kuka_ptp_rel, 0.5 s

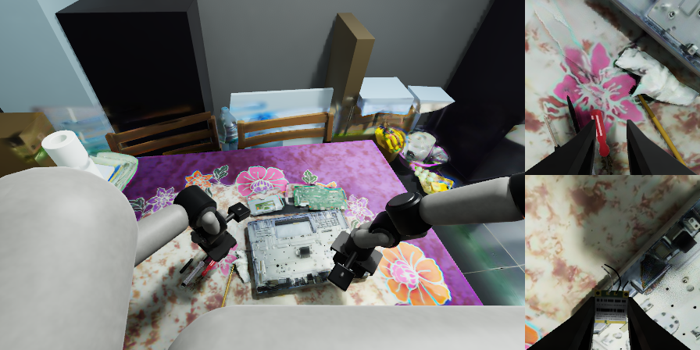R joints -60 42 -102 -90 -20 -4 -41, 339 -144 66, -13 11 -99, 62 78 0, 26. L joints -9 47 -38 -117 26 73 -7, 397 169 62, 12 -10 -99, -69 -73 -1, 24. Torso joints 720. Base. Camera 66 58 695, 69 0 -72, 0 -100 0

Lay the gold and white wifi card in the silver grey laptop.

R: PTP_REL {A1 3.21, A2 -1.95, A3 8.25, A4 9.25, A5 7.48, A6 0.35, A7 -3.24}
R: GRIP(13.8)
L: PTP_REL {A1 -8.36, A2 -3.54, A3 -8.64, A4 6.36, A5 -2.33, A6 -0.53, A7 -3.50}
L: GRIP(89.5)
